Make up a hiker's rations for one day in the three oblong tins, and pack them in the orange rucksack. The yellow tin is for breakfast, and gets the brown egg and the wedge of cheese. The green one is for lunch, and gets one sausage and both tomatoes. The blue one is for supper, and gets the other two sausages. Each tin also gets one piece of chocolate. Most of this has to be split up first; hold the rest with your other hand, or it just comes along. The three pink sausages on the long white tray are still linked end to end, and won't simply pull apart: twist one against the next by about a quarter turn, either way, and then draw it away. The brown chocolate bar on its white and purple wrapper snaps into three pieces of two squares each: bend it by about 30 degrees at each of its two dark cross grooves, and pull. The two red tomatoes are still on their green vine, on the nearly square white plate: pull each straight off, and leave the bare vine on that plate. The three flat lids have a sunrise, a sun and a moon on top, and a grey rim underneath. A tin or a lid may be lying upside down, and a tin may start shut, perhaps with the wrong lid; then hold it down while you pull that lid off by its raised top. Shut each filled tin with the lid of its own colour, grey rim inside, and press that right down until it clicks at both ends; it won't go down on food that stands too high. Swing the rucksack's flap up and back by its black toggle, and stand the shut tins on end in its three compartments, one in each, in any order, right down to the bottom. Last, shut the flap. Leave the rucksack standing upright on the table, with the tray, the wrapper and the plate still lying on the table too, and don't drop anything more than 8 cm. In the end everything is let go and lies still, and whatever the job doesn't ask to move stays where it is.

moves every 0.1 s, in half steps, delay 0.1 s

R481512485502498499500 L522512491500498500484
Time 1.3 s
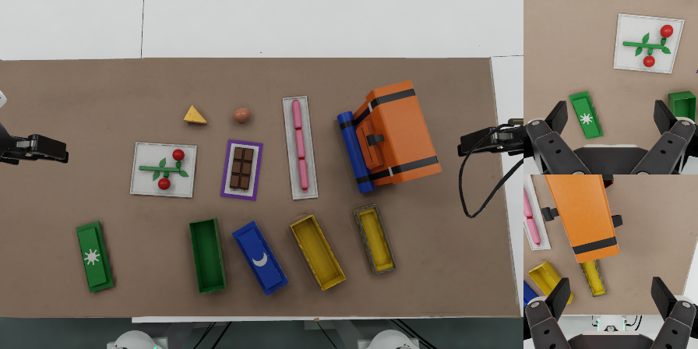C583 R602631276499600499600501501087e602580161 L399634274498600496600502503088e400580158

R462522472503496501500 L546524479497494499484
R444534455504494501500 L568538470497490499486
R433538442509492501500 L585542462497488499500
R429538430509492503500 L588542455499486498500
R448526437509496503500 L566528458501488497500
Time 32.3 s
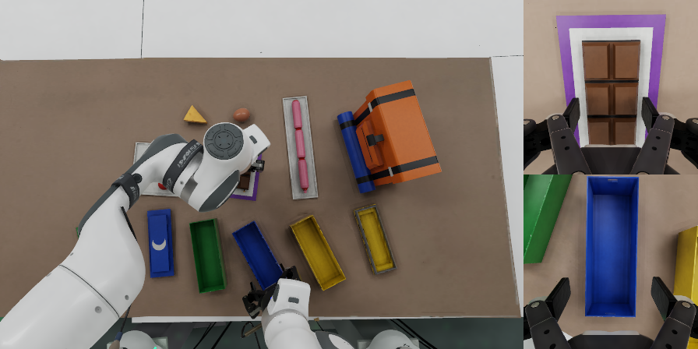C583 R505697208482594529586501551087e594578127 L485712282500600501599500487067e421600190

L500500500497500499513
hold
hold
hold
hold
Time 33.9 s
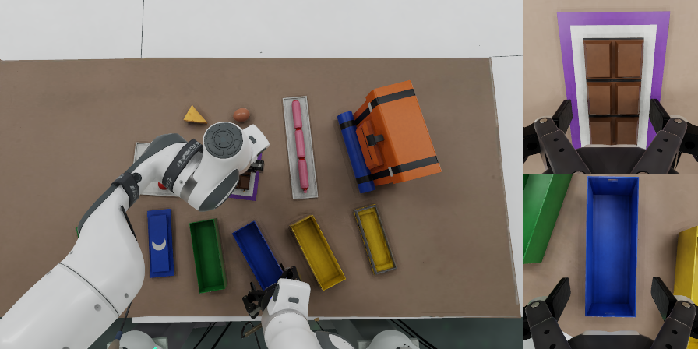C583 R505697208482594529586501551087e594578127 L484713281500600499599500487080e421601190

L507530502
L508524504
L506518504
L506514504
L506514504
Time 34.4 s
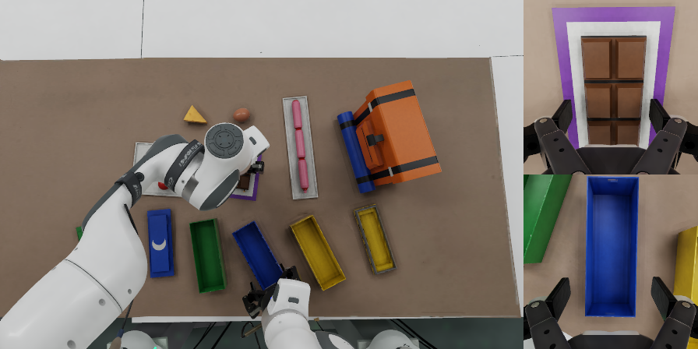C583 R505697208482594530586501551087e594578127 L484716281500600499599500487080e421602191

L505514503
L503510501
L500506500
hold
hold
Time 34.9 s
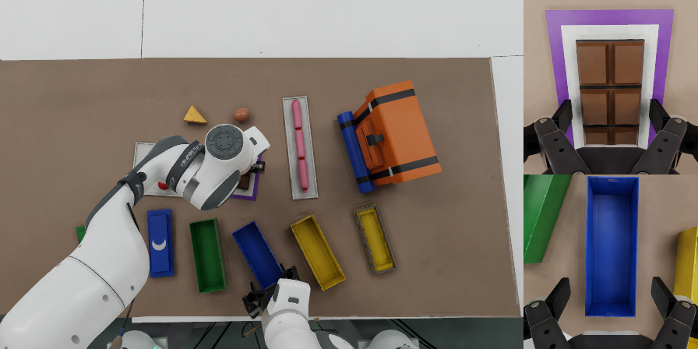C583 R505697208482594530586501551087e594578127 L485718281501600499599499487080e422602192

hold
hold
R500500500500500500488 L498498501501500502460
R500500500500500500488 L498498501501500502460
R500500500500500500489 L498498501501500502460
L498498501500500500460
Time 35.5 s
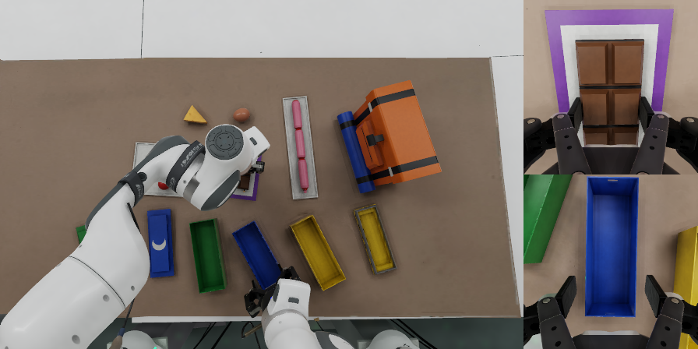C583 R505697208482594530586501551075e594578127 L485718281501600499599499487059e422602192

L498498501500500500460
L498498501500500500460
L498498501500500500460
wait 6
L502494499
L502490499
L502474499498494501490
L502460499498490501490
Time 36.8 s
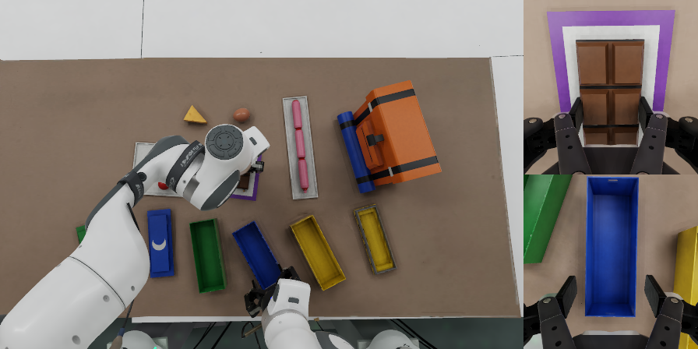C583 R505697208482594530586501551075e594578127 L485717281501600500599499487058e422602191

L502448499498476501490
L504442499498464501490
L506444498498452501490
L508450498498446501490
L508456499499442503490
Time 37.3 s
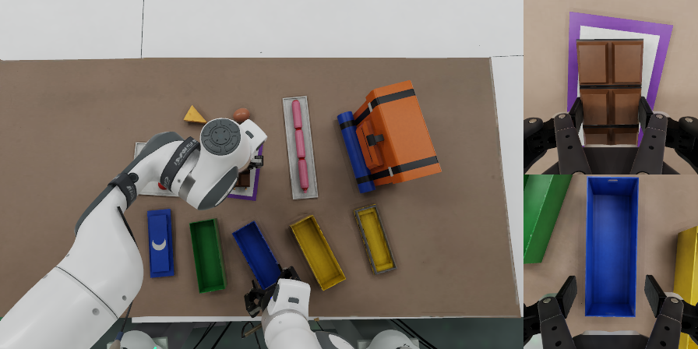C583 R505697208482594530586501551075e594578127 L485710282501600500600499503058e422600189

L509460501499440503490
R502494512501498502500 L509460501498440501490
R504490524503496501500 L509460503498440501490
R506478551503490503500 L509462503496444501490
R509470573504484505500 L509464503496448501490
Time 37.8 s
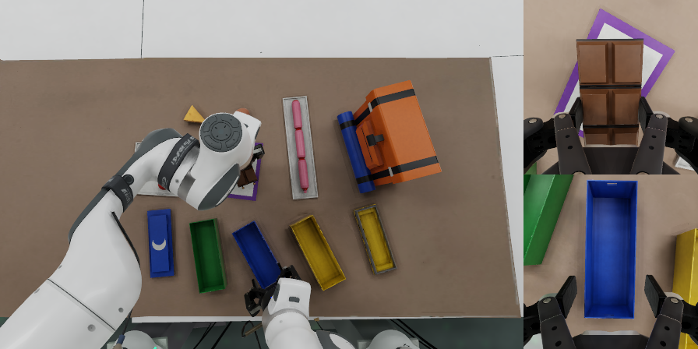C583 R505696210481593530585501552075e594578128 L486703283501600500593499538058e423598187

R508468577504482505500 L509470503496456501490
R504464583502480508500 L509474503498458501490
R495466582502478508500 L509476501498460501490
R489466583501478508500 L509476501498460501490
R481480559496482508500 L506480500498468501490
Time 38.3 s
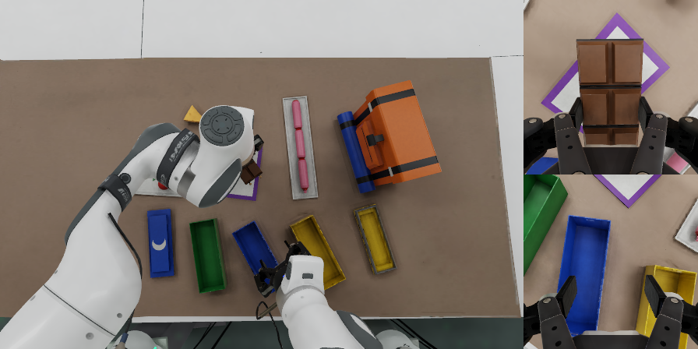C583 R510689225476591535579498561075e596577130 L487698284501600500580499560058e424598186

R478486562495482510500 L506480500498468501490
R473492567493480511500 L506478500496466501490
R476490581495476512500 L506476500496462501490
R476498569494482508500 L506480500496470501490
R474500576494482508500 L509478501498470501490
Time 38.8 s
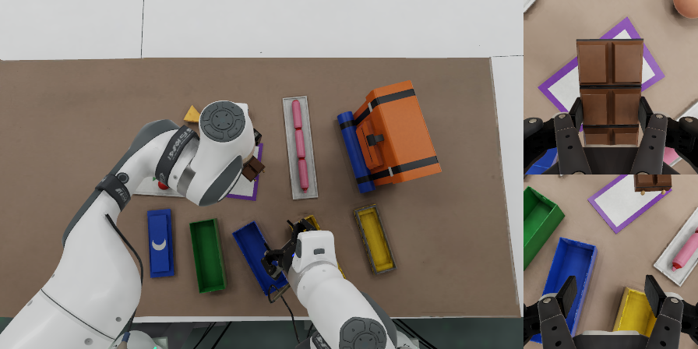C583 R511681238468588535571498570075e598577134 L487694285501600500567499574058e424598186

R471502581495480510500 L509478501498466501490
R473498591497476509500 L509476503498462501490
R474504576496482508500 L509480501496470501490
R473508580496482508500 L507482502496474501490
R468510582494480508500 L507482502496476501490
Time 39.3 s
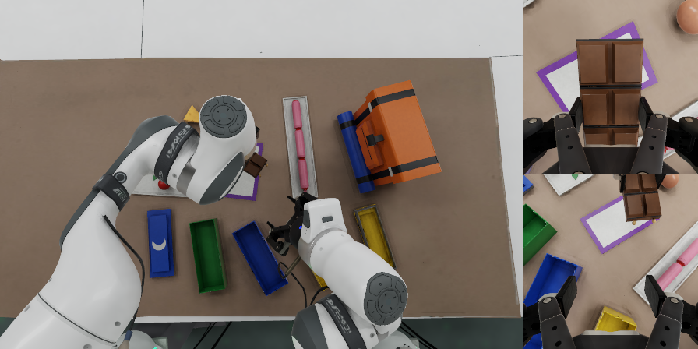C583 R512677252461586534563498578075e596577142 L488691286501600500554499584058e425598185

R467508593497476509500 L508484504498474501490
R470514577494482508500 L509488501498478501490
R466524578494482506500 L509494501498484501490
R461534574494482506500 L506498498496490499490
R458536572494482506500 L506500498496492499490
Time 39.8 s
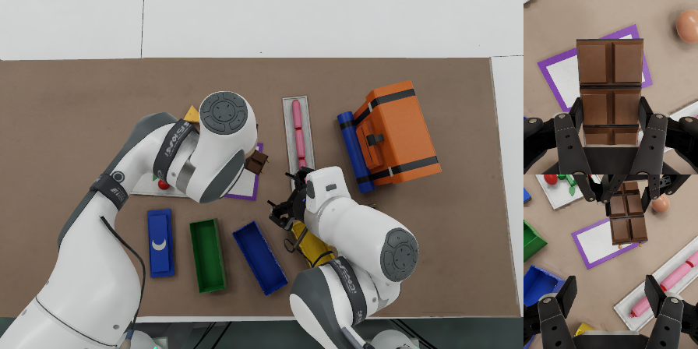C583 R511674265455583532554497584075e593578151 L488688287501600501546499589058e426598185

R461538567494482506500 L504500499496494501490
R465536555494486506500 L504500501498494501490
R469538546493490504500 L505502503
R471538539493492504500 L505504503
R471538533491492505500 L505506503
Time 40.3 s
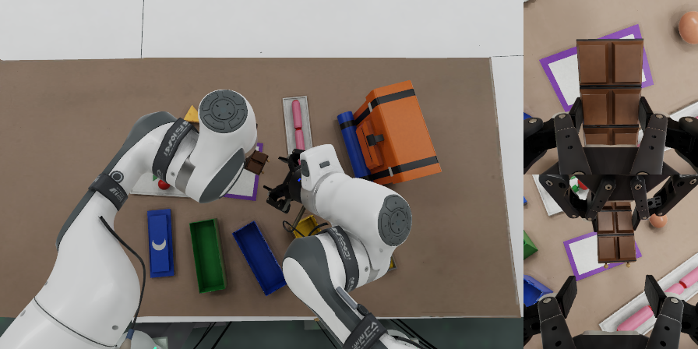C583 R508675274451582530547496588075e590580159 L488688286501600500543500590058e426598185

R472538530491492505500 L505506503
R474538529491492505500 L505504503
R473540528491492505500
R473540528491492505500
R474538523491494505500
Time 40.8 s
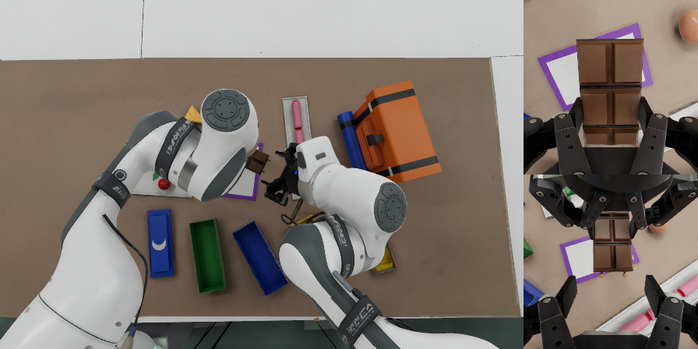C583 R506677277450582529545496589075e588582163 L489689287501600499543500590058e426599186

R476534518491496505500
R477532514491496505500
R478530511491496505500
R480530509491496505500
R480530509491496505500
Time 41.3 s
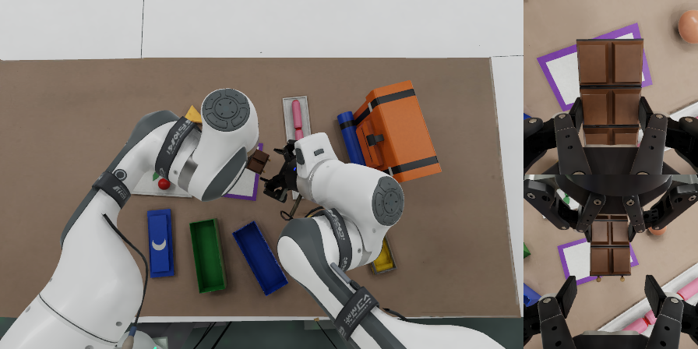C583 R505678279449581528544496590075e587583165 L489688287501600500543500590058e426599186

R484530509492498502500
R489524510
R494514506
R497504503
R501496497
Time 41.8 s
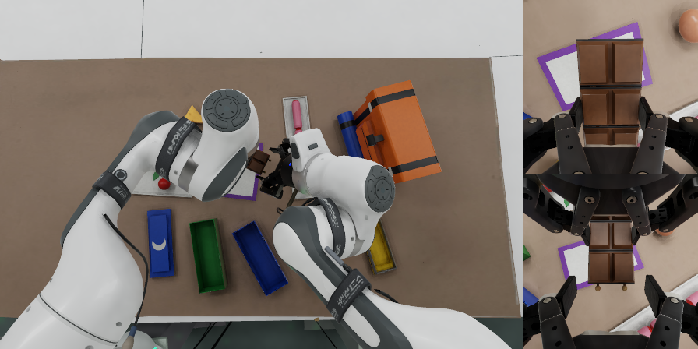C583 R503682280448582524543500590075e585584169 L489688287501600499543500590058e426599186

R504492494
R504494494
R506494494
R506496494
R506496494
R506496492
R504496492
R504498492
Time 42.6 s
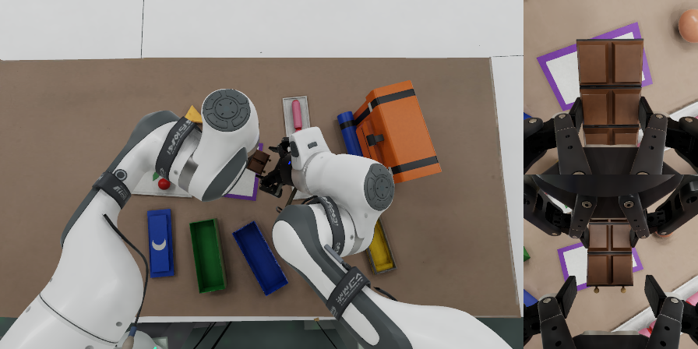C583 R502682281447581524543500590075e585585169 L489688287501600499543500590058e426599186

R504500492
R504502494
R504504494
R503502497
hold
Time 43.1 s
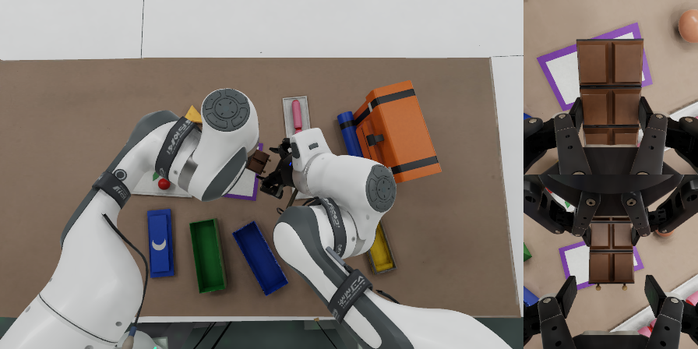C583 R503681280447582524543501590075e585584168 L489688287501600499543500590058e426599186

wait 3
R495506504
R490512507
R486520509
R481524512
R479528513
R476530518
R475532521
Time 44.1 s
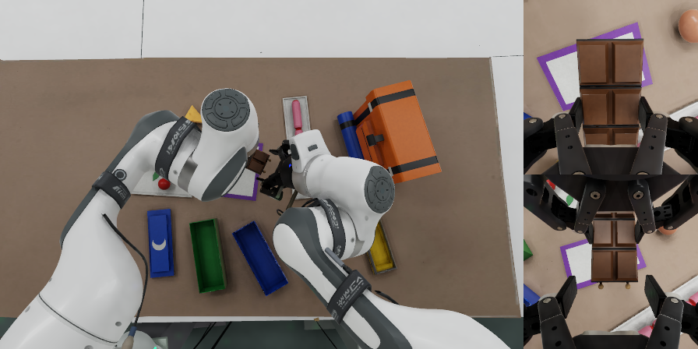C583 R503683279448582523542501591075e585584168 L489688287501600499543500590058e426599186

R474530523
R473530526
R473524526
R474518525
R474512525
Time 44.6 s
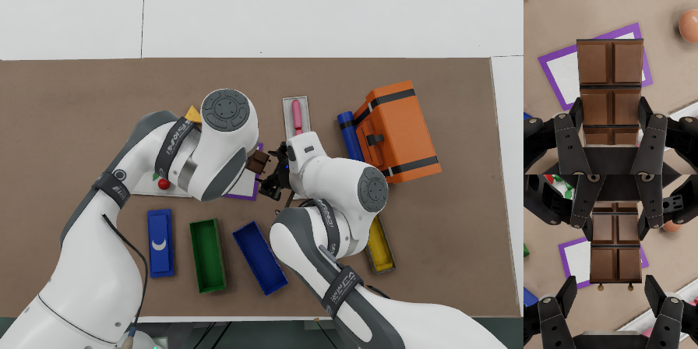C583 R502686279448583523542501591075e584585170 L489688286501600499543500590058e426599186

R474510525
R474508525
R474508525
R478510522
R485510518
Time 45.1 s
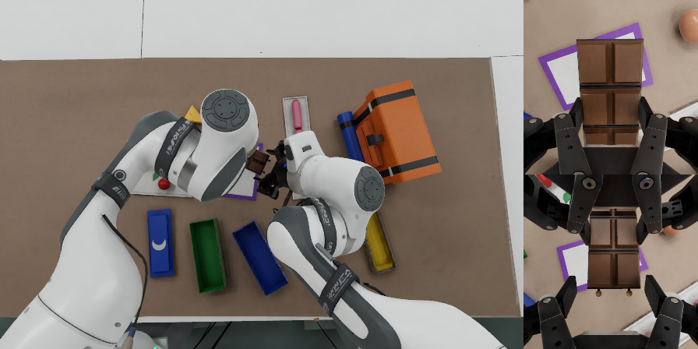C583 R500686280448582524543500590075e583586171 L489688286501600499543500590058e426599186

R491506511
R497500505
R502496499
R505494496
R504494494
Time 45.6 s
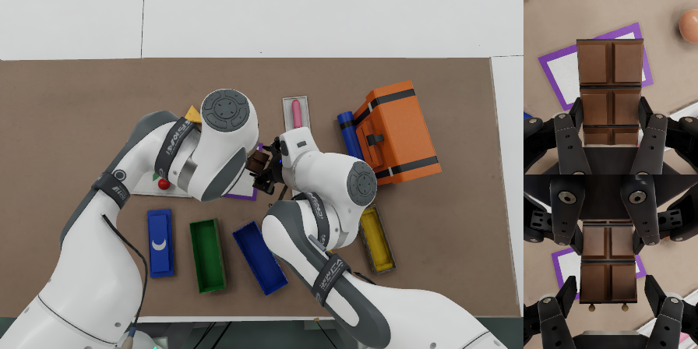C583 R498688283448582525543500590075e582588174 L489688286501600499543500590058e426599186

R506496494
R506496494
R506496494
R506496494
R506496494
R506496494
R506498494
R506500492
R504502492
R502502493
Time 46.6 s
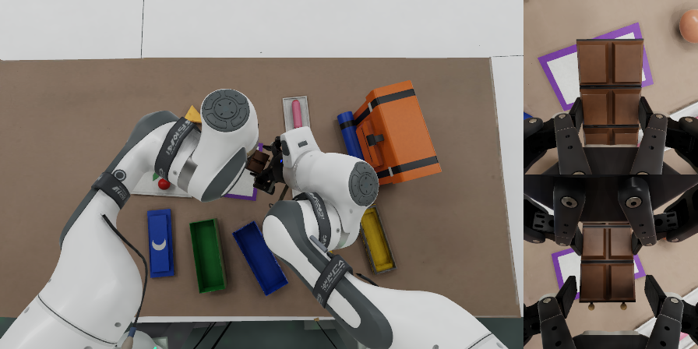C583 R499687283447581525543500590075e582587173 L489688286501600499543500590058e426599186

R501502496
hold
hold
hold
hold
R500500500502500499460
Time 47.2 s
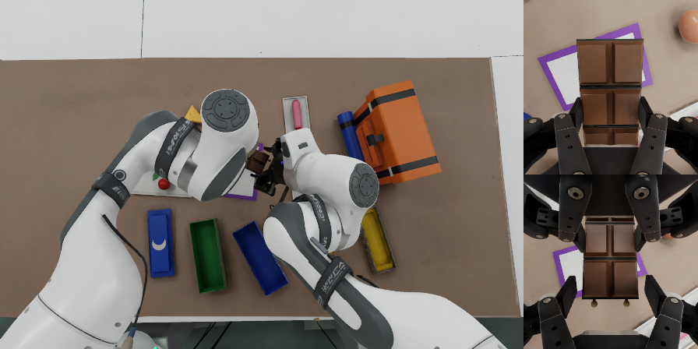C583 R499688282448582525543500590075e582587173 L489688286501600499543500590058e426599186

R500500500502500499460
R500500500502500499460
R501500502502500499460
R501500502502500499460
R501500502502500499460
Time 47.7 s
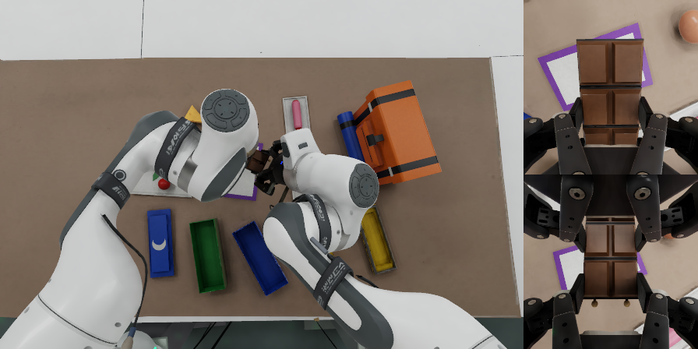C583 R499688282448582525543500590058e582587173 L489688286501600500543500590058e426599186

R501500502502500499460
hold
hold
hold
hold
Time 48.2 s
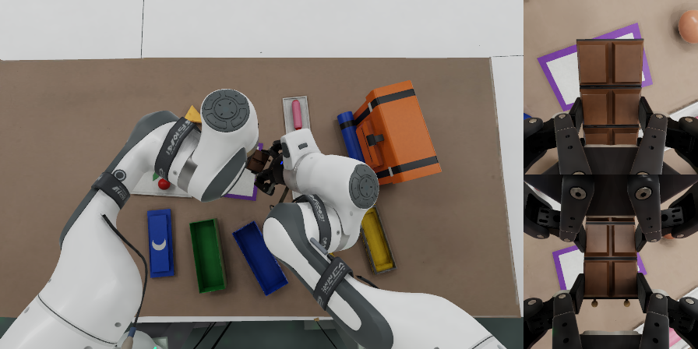C583 R499688282448581525543500590058e582587173 L489688287501600500543500590058e426599186

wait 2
R500500500501500504490 L499500498497500499490
R500502500502500506490 L499502498497500497490
R498504501508500518490 L499502498494500487490
R498506501511500528490 L501504497489500480490
R499508503515500535490 L503506497484500471490
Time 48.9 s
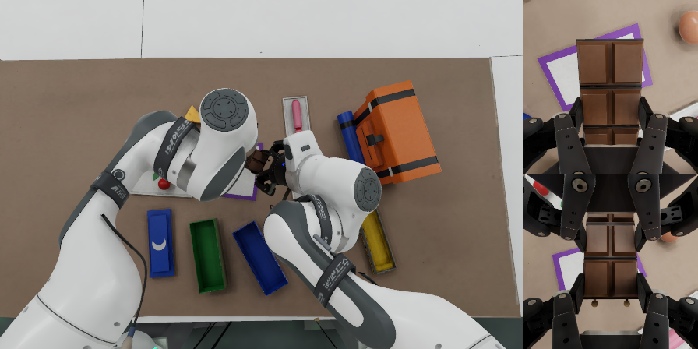C583 R499688282443578527543499590058e583587173 L489688287502600499543500590058e425599186

R499508503517500539490 L506506498485500467490
R497508505519500538490 L504506501485500467490
R496508508519500538490 L501506502485500467490
R503508503514498529490 L494504506488500475490
R513506500509498522490 L486504509492498482490
